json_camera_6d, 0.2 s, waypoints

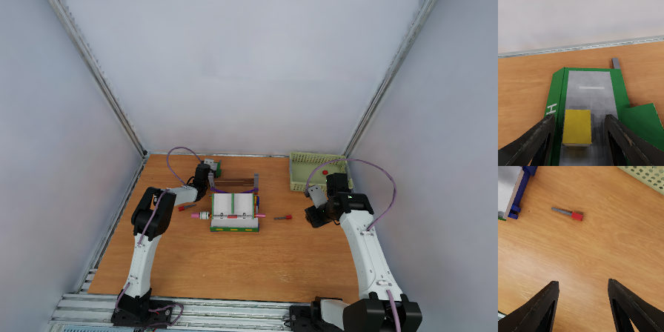R 234 183 751, -14 35 93, 92 -31 25, 45. L -216 29 1095, -2 -36 93, 99 13 7, 46. Camera 895, 0 -63 -77
{"right": {"position": [0.234, 0.183, 0.751], "rotation": [-0.372, -0.885, 0.282, 0.918, -0.306, 0.252], "gripper": 0.045}, "left": {"position": [-0.216, 0.029, 1.095], "rotation": [0.152, -0.924, -0.352, 0.988, 0.134, 0.073], "gripper": 0.046}}

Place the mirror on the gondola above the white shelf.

{"right": {"position": [0.234, 0.183, 0.751], "rotation": [-0.370, -0.885, 0.283, 0.919, -0.304, 0.252], "gripper": 0.046}, "left": {"position": [-0.216, 0.029, 1.095], "rotation": [0.151, -0.924, -0.352, 0.988, 0.134, 0.073], "gripper": 0.001}}
